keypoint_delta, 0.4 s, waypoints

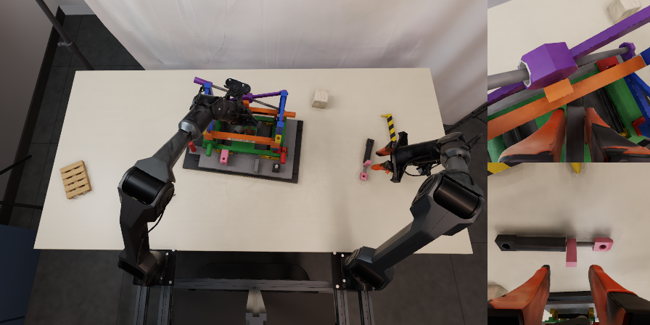R 412 909 322, -47 87 15, -31 0 -95, 41. L -16 830 447, 41 85 34, 82 -18 -54, 17. Camera 980, -3 94 33, 100 3 0

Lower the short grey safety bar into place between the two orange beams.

R500500500499500496501500505 L520503494490504500523493490
